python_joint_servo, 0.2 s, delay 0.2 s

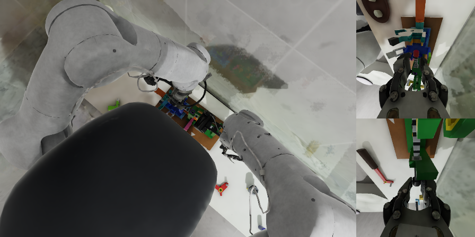R joints -127 89 116 -113 14 -16 28, 339 -113 97, 4 -1 -100, 100 6 4, 22. L joints 125 98 -109 -104 152 36 19, 329 104 122, -16 -1 -99, 98 6 -16, 20. Camera 156 -38 994, 14 12 -98, 65 -76 0
right.servo_j([-2.216, 1.548, 2.024, -1.973, 0.252, -0.284, 0.487])
right.gripper.move(0.022)
left.servo_j([2.174, 1.712, -1.905, -1.818, 2.652, 0.621, 0.327])
left.gripper.move(0.020)

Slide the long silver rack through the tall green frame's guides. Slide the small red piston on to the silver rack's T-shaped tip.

right.servo_j([-2.194, 1.507, 1.974, -2.013, 0.194, -0.275, 0.457])
right.gripper.move(0.000)
left.servo_j([2.153, 1.666, -1.935, -1.820, 2.650, 0.630, 0.384])
left.gripper.move(0.019)
